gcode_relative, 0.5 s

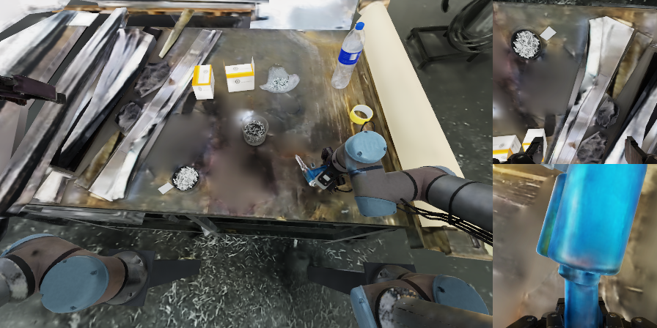R 389 -254 74, 24 -6 -97, -93 -31 -21, 36. L 373 499 433, 46 0 -89, -2 100 -1, 88. Camera 71 23 760, 44 4 -90, 5 -100 -2

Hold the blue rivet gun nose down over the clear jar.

T1 G91 G1 X4.0 Y7.4 Z14.6 A2.1 B4.5 C-3.9 S0.0
T2 G91 G1 X8.4 Y-26.1 Z-10.4 A-4.8 B0.2 C0.1 S87.6
